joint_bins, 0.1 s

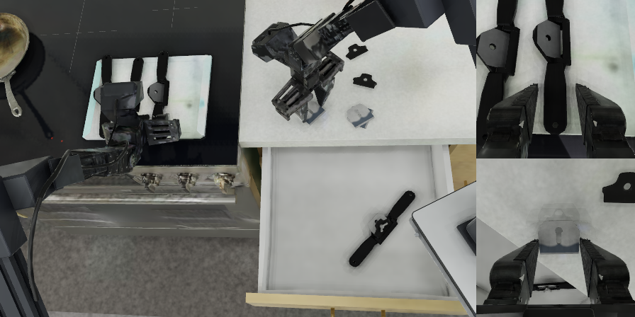R joints 16 38 19 -1 32 -2, 370 -188 33, -1 0 -100, 29 -96 0, 44. L joints -19 49 13 15 -21 -7, 516 101 28, 65 -33 -68, -44 -90 1, 39. Camera 2 3 850, 39 -2 -92, -42 -90 -16

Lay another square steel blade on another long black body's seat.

128 128 128 130 127 125 156 128 128 128 128 128 128 144
